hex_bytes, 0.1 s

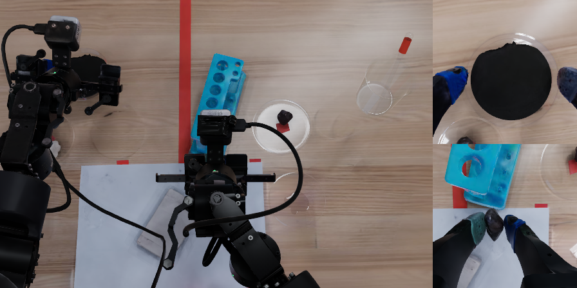R -1 840 237, -1 84 54, 100 0 1, 19. L -217 841 389, 7 78 62, 99 0 -12, 89. Camera 899, 0 95 30, 100 0 0

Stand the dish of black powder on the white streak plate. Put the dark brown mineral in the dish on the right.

80080080080180A804FFF7F38157F87F67FE80A7CB
